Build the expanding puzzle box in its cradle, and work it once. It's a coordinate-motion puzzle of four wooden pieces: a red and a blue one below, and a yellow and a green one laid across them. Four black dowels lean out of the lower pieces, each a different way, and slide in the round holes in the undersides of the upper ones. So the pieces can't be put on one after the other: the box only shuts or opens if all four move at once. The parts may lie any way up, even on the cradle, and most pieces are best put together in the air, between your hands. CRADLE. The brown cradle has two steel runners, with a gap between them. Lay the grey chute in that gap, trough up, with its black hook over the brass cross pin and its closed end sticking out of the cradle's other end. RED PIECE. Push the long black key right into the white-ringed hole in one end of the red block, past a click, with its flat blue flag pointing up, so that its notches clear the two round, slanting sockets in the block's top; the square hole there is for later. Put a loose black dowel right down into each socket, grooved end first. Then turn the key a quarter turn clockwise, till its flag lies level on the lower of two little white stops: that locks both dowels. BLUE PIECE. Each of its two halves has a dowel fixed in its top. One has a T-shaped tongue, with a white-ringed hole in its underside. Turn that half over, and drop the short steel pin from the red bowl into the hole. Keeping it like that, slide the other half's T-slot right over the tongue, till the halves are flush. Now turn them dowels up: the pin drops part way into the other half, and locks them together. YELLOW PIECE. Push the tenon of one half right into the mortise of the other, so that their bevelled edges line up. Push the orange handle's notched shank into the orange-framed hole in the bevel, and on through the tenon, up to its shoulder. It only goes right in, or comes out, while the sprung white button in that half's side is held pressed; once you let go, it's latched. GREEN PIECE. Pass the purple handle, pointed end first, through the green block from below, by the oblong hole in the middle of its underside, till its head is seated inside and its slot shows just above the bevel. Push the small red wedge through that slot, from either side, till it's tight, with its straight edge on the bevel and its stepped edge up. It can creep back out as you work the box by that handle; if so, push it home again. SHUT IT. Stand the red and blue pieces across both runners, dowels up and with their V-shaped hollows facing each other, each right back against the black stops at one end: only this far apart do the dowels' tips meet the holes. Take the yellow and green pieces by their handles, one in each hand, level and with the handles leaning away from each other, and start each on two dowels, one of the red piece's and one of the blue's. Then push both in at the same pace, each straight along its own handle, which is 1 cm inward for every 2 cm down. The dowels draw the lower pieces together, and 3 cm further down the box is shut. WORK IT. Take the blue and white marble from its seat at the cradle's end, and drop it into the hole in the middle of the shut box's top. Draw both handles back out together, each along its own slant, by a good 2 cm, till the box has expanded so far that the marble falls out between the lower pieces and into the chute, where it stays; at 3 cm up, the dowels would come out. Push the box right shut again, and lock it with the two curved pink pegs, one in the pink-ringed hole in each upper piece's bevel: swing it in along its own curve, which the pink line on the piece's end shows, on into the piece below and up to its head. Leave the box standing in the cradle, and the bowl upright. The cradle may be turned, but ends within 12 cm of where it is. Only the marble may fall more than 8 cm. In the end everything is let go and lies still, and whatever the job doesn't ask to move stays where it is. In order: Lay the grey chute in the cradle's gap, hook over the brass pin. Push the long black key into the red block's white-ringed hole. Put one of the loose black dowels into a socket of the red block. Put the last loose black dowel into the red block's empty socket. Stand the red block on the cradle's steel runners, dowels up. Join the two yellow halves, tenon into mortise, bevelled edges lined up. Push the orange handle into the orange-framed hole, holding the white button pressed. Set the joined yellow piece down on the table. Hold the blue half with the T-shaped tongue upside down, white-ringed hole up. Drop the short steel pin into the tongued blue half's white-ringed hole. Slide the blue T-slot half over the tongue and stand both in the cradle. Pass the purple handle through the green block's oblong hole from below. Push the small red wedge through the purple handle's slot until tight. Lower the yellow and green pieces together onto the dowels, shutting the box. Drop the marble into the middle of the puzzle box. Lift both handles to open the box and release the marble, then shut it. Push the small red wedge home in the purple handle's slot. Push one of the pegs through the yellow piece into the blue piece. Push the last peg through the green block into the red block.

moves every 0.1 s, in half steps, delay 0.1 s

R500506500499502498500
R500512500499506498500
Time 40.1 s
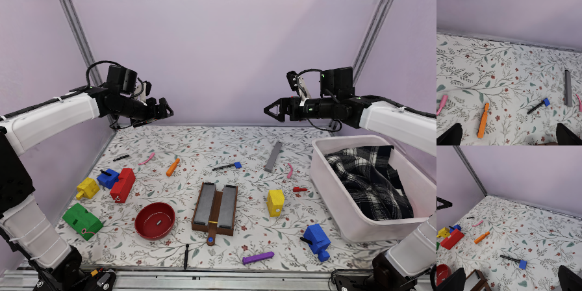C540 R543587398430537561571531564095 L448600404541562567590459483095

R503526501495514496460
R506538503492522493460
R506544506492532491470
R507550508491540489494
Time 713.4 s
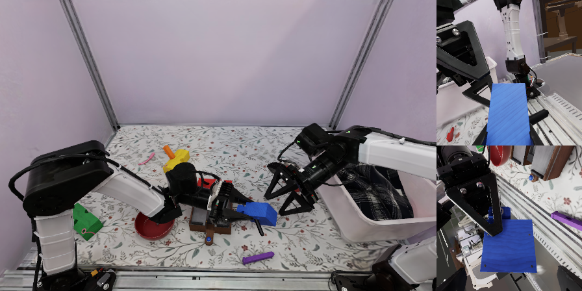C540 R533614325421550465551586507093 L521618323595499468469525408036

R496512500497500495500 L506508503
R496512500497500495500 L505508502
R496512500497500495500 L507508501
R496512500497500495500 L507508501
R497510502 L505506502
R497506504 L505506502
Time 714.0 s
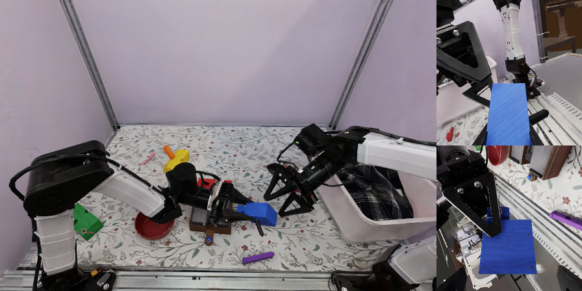C540 R533615325422551464552585507093 L521618323595499468469525408036

R499504503 L505506502
L505506502
L505506502
L505506502
L505504502
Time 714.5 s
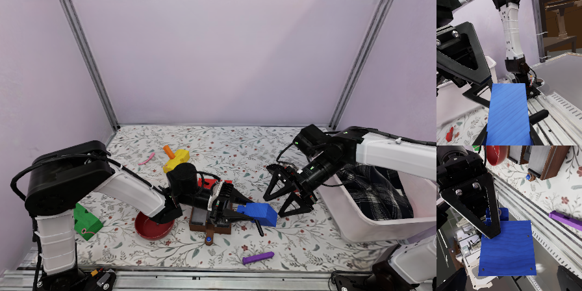C540 R533616325422551464553585507093 L521619323594499467469525408036

hold
hold
hold
hold
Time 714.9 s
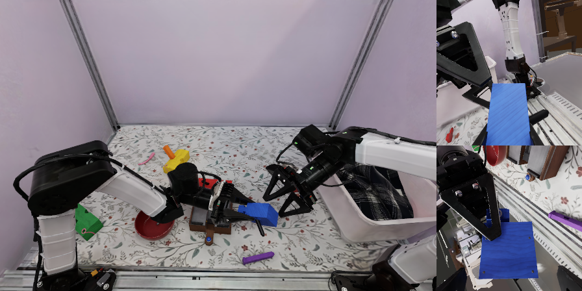C540 R533616325422552464553585507093 L522619323594499467468525409036

hold
R496500500
R492502498
R484506495
R477510492
R471518489
R468520488
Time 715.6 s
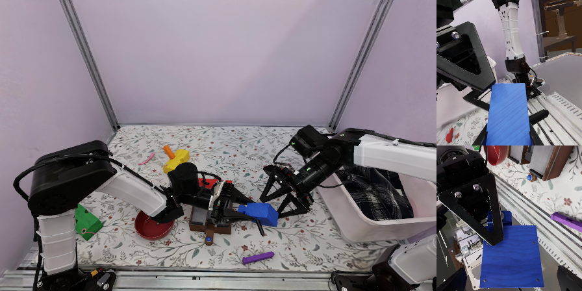C540 R530617324423552463553585507093 L522619323594499467468525409036

R476516493
R477512497
R481508499
R482510496
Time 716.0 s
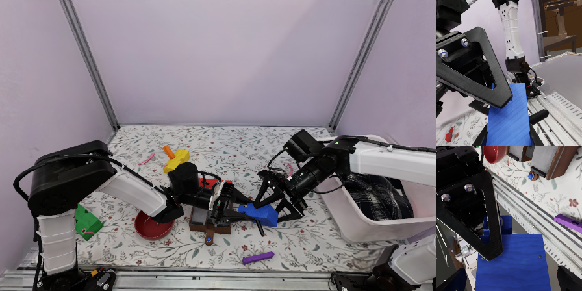C540 R527619323423552463553584507093 L522619323594499467468525409036

R485508497
R486508499
R486508499
R487508498
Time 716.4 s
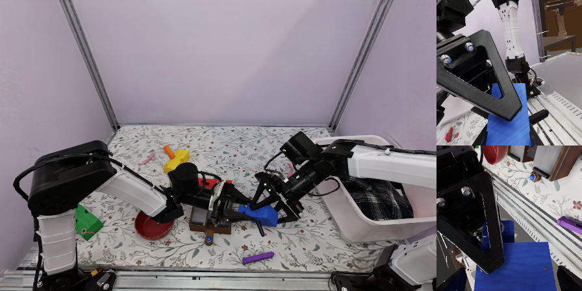C540 R524620322423552464553584506093 L522619323594499467468525409036

R491510496
R493508499
R496506500
R497504499
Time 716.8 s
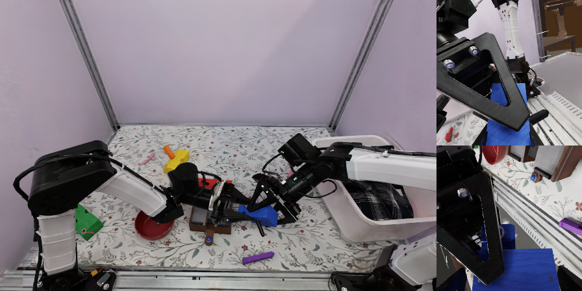C540 R523621321422552464553584506093 L522619323594499467468525409036

hold
hold
hold
hold
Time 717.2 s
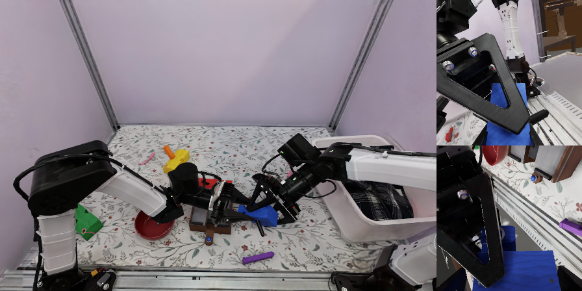C540 R523621321422552464553584506093 L522619323594499467468525409036

hold
R500500500501500502460
R500498500501500502460
R500498500501500502460
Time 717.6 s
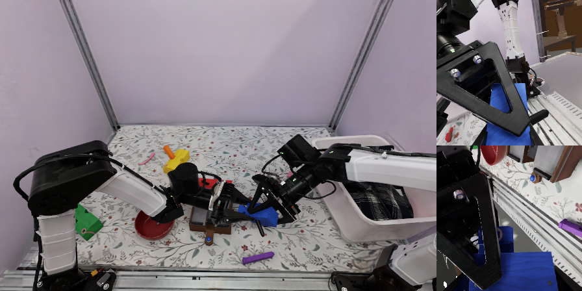C540 R523622321422552464553584506080 L522619323594499467468525409036

R500496500501500502460
R500496500501500502460
R500496500501500502460
hold
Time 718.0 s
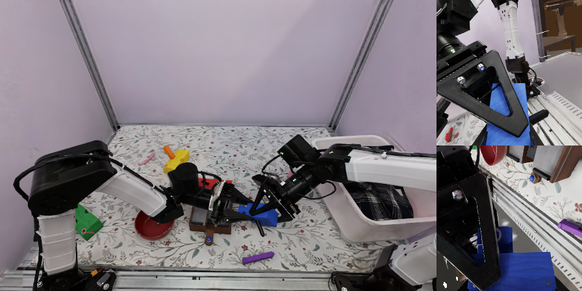C540 R523622321422552464553584506060 L522619323594499467468525409036

hold
hold
R500496500
hold
R500496500
R500496500
R500496500
hold
R500496500
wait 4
L500500500500498500515
L500500500500498500515
L498500501500500500514
hold
hold
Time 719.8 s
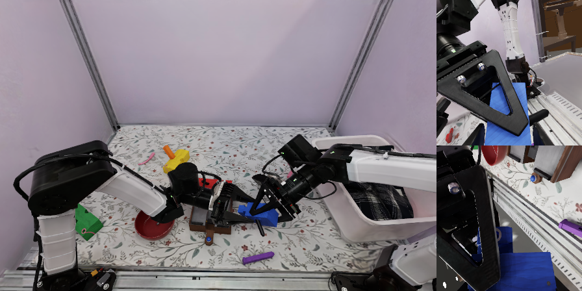C540 R523622321422552464553585507060 L522619323594499467468525409049

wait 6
L493502504
L486502508498498501500
L470504512
L452504517
L434504521497498504500
L425498517496498505500
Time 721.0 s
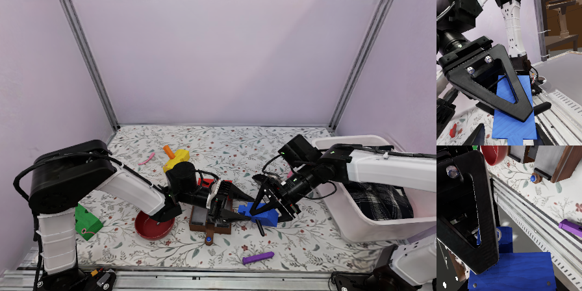C540 R523622321422552464553585507060 L519620326595500469470525408049

L430492514491496508500
L439496514485492511500
L457508508475486521500
L469520506465482528500
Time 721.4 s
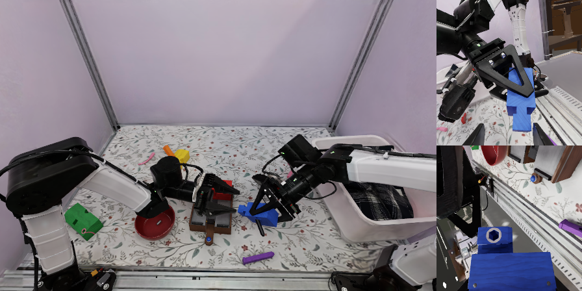C540 R523622321422552465553585507060 L511617329596500472473524407049

L477530508459476534500
L477536513457470538500
L474550515454466541473
L468556513454462544473
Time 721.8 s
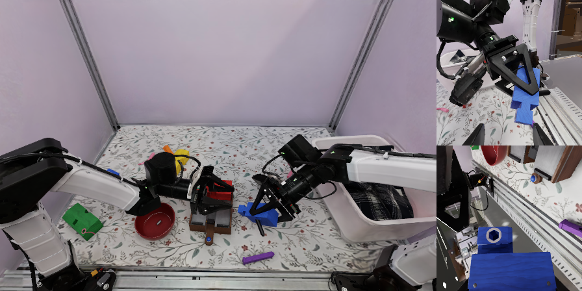C540 R523622321422552465553585507060 L507616331598507482482508402044

L464562509455462546483
L457566506456462548500
L449572503457460547500
L442576503460460548500
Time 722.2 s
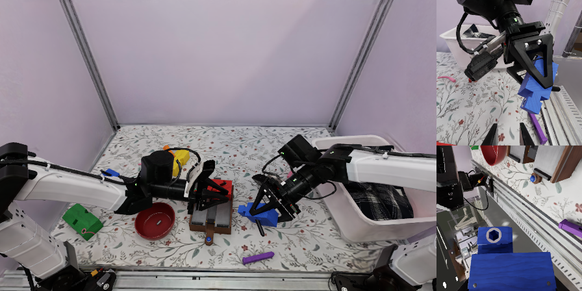C540 R523622321422552464553585506060 L504618333598519495497491400023

L433582499460458548500
L426582498463458548500
L416582494466456549500
L408582492468456550500
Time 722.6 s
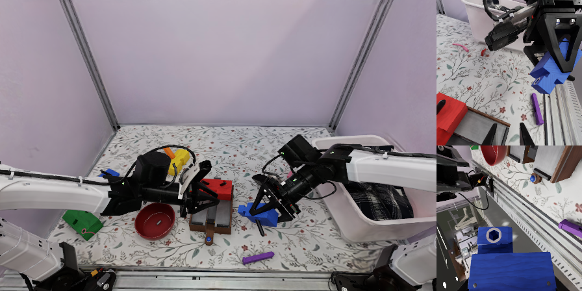C540 R523622321422552464553585506060 L496623334592538511521477405023

L400584489470456549500
L392586487471456551500
L384586485474456551500
L380582482476456552500
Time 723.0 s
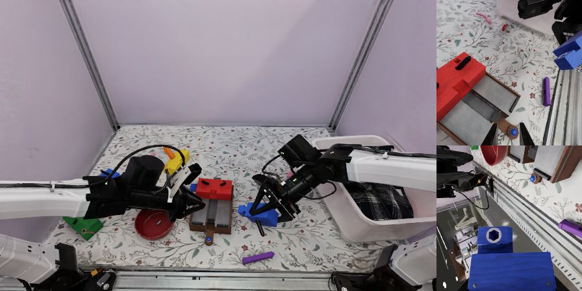C540 R523622321422552464553585506060 L486627334582553522541473413023

L402572484482466542500
L399570483484468541500
L392570483485468543500
L399564483487470539500
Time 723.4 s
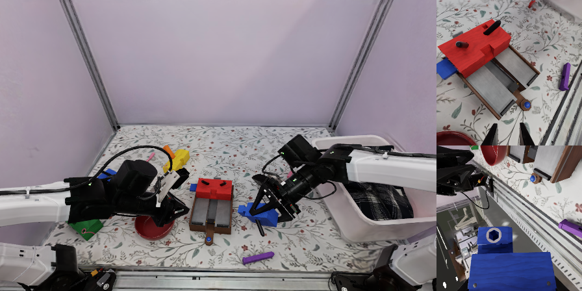C540 R523622321422552464553585506060 L474631332568566530559475423023

L395558481490470540500
L393560480491470542500
L393560480490472540500
L398560486494474538500
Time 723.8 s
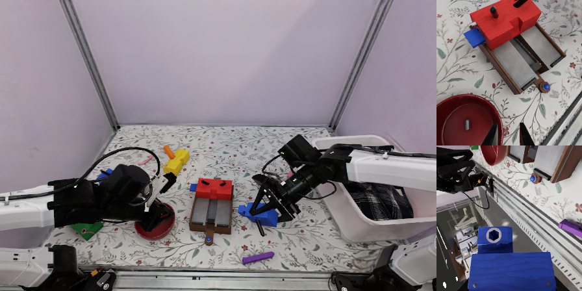C540 R523622321422552464553585506060 L463634331555575537571481432023

L410558491493476533500
L421558494494478531500
L433552494495482528500
L442548495497486523500
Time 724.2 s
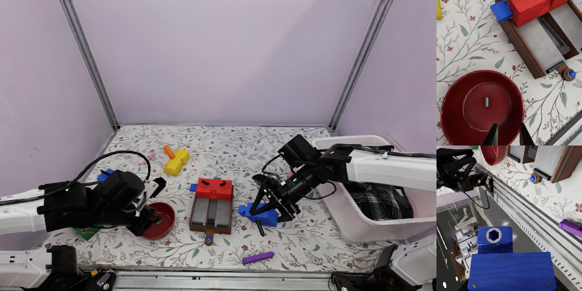C540 R523622321422552464553585506060 L452639329540582541580490441023

L451544498497488520500
L456544499496490518500
L459542500496490518500
L465538499497490515500
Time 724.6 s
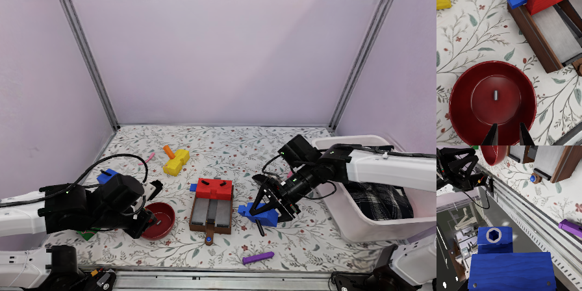C540 R523622321422552464553585506060 L449641329536584542582494443023

L469542499496492514500
L475544500496494514500
L478540501497494511500
L480532502499494510500
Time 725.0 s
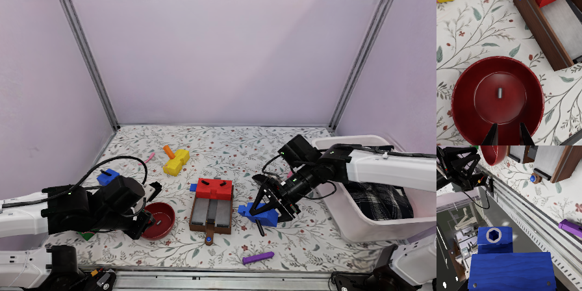C540 R523622321422552464553585506060 L447644330532585542583496445023

L481524504499496507500
L482522501499496507500
L482524501498496508500
L481524499498496508500
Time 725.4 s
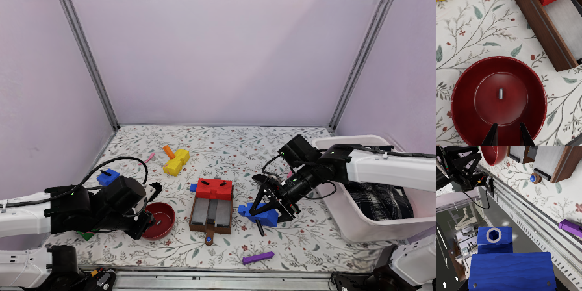C540 R523622321422552464553585506060 L447644330532585542584496445023

L481524499498496508500
L481524499498496508500
L483524498498496508500
L483524498498496508500
L483524498498496508500
L483522498498496508500
L483522498499496507500
L483520498499498507500
L485518497499498507500
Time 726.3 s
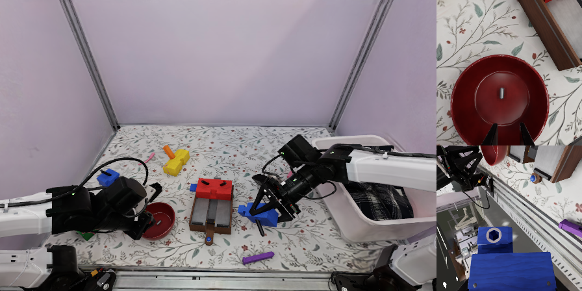C540 R523622321422552464553585506060 L446645330531585542584497446023

L486514499
L487514498
L487514498
L487514498
L487514498
L487514498
L488512500
L493510499
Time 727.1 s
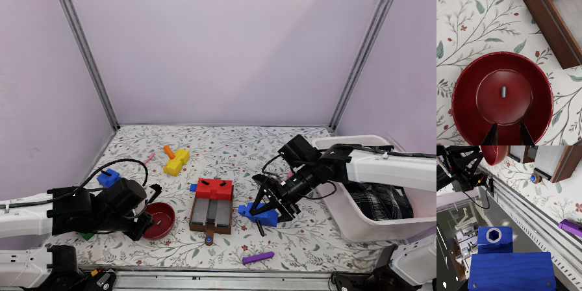C540 R523622321422552464553585506060 L445646330529586542584498446023

L496506500
L496504500
L497504499
L497504499
L497504502497500502500
L497508504493500504500
L501512511485502511500
L508516514476506514500
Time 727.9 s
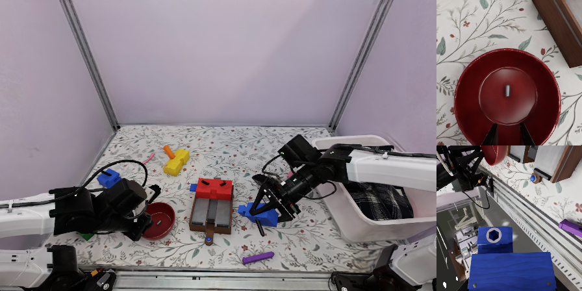C540 R523622321422552464553585506060 L444647330527586542585499447023

L515514519471508514500
L523508521470510512500
L521514513474512510500
L522514511480512505500
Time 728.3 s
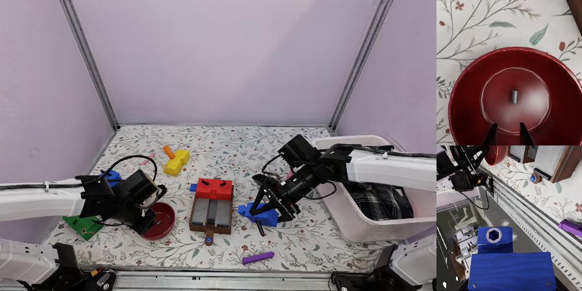C540 R523622321422552464553585506060 L444653334516594530586501449023

L515508503485510502500
L515508503492508498500
L521502509497506495500
L522502511499506494500
